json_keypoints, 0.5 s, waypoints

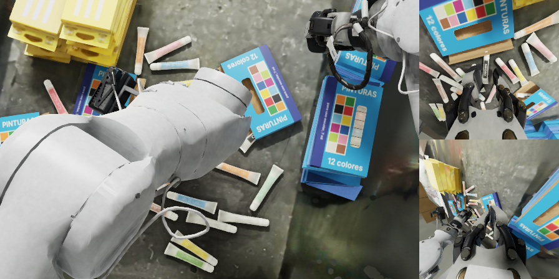R 558 -98 137, 20 54 -82, 15 -84 -52, 0. L 422 108 22, 12 34 -93, 94 -33 0, 21. Camera 234 4 1051, 16 2 -99, 13 -99 0
{"right": {"points": [534.2, -162.7, 235.2, 556.8, -89.4, 142.3, 559.7, -106.3, 131.9]}, "left": {"points": [407.0, 67.3, 133.6, 441.1, 101.1, 21.7, 402.3, 114.8, 21.6]}}

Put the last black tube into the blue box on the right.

{"right": {"points": [534.3, -162.5, 235.2, 556.8, -89.4, 142.3, 559.7, -106.2, 131.9]}, "left": {"points": [405.8, 75.8, 132.1, 439.9, 109.4, 20.2, 401.2, 123.0, 20.0]}}
